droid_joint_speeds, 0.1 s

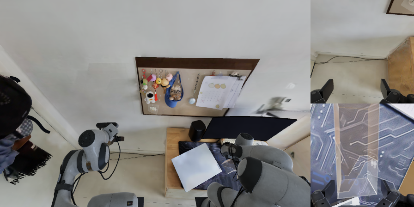R joints -40 -9 6 -158 -13 143 46, 282 -528 88, -17 -8 -98, -92 -34 19, 90. L joints 4 -63 7 -159 3 123 6, 346 363 388, 47 -1 -88, 2 -100 2, 89. Camera -63 75 1153, 70 1 -71, 0 -100 -2

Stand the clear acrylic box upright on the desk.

[0.00, -0.02, 0.00, -0.01, 0.00, -0.01, 0.00, 0.00, 0.00, 0.00, 0.00, 0.00, 0.00, 0.00, 0.00, 0.01]
